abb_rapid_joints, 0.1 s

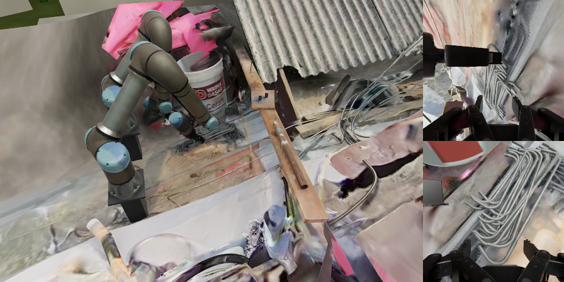R joints 115 -45 107 0 87 -15, 409 146 -60, 41 24 -88, 64 -76 9, 87. L joints 98 -46 143 -68 124 138, 391 247 -4, 79 -46 -40, -5 61 -79, 52. Camera 216 -903 1032, 18 67 -72, 97 -26 0
T_ROB_R: MoveAbsJ [115.2,-44.9,106.7,-0.2,87.2,-15.1], vmax, fine, tool0;
T_ROB_R: g_MoveTo 87.2;
T_ROB_L: MoveAbsJ [97.9,-46.4,143.0,-68.5,124.2,138.3], vmax, fine, tool0;
T_ROB_L: g_MoveTo 52.5;

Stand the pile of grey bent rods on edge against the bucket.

T_ROB_R: MoveAbsJ [115.3,-44.0,106.5,-1.1,87.4,-15.1], vmax, fine, tool0;
T_ROB_R: g_MoveTo 87.5;
